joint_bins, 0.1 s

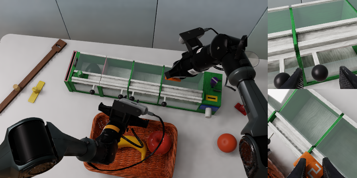R joints 16 116 -98 24 63 -28, 429 -112 191, 13 46 -88, 60 -74 -30, 17. L joints -57 123 -45 -54 -53 18, 350 16 99, 86 -22 -47, -25 -97 -1, 35. Camera 20 -35 939, 41 5 -91, 12 -99 0

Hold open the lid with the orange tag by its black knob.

128 128 128 128 128 128 23 129 129 127 129 128 127 93
